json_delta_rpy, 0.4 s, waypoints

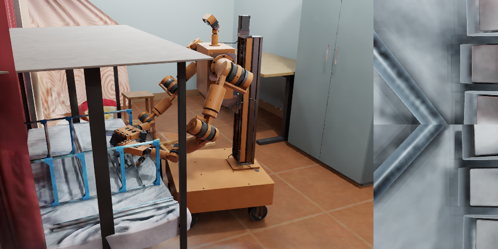R 575 63 19, 0 0 -100, -100 3 0, 28, tips -134 -56 128, -127 -89 126, -104 -116 124, -82 -141 111. L 559 195 16, -2 0 -100, 96 27 -1, 28, tips -133 63 126, -124 97 123, -99 122 123, -76 147 112. Base. Camera 591 2127 964, -17 -92 -34, -98 18 0

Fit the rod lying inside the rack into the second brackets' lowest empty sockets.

{"right": {"position": {"x": 0.1, "y": -0.3, "z": -3.5}, "rotation": {"roll": -0.1, "pitch": 0.0, "yaw": -0.1}, "grip": 0.24, "thumb": {"thumb_x": 0.0, "thumb_y": 0.1, "thumb_z": 0.1}, "middle": {"middle_x": -0.8, "middle_y": -0.7, "middle_z": 0.2}, "ring": {"ring_x": -0.2, "ring_y": -0.2, "ring_z": 0.0}}, "left": {"position": {"x": 0.0, "y": -0.3, "z": -3.2}, "index": {"index_x": -0.8, "index_y": 0.8, "index_z": 0.2}, "middle": {"middle_x": -0.8, "middle_y": 0.8, "middle_z": 0.2}, "ring": {"ring_x": -0.4, "ring_y": 0.4, "ring_z": 0.1}}, "base": {"forward": -0.2, "left": 0.1, "turn_left": 0.0}}
